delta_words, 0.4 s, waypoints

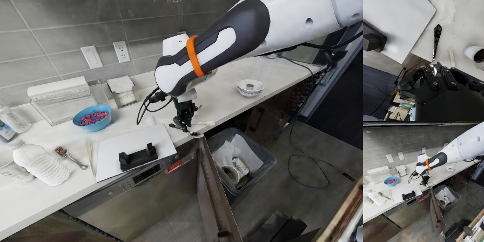R 3 406 431, 8 99 -7, 52 2 85, 36. Camera 451, -3 65 76, 100 5 0

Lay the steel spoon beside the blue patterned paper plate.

R left 4 up 5 away 8 tipaway 1 cw 3 tipright 1 open 1
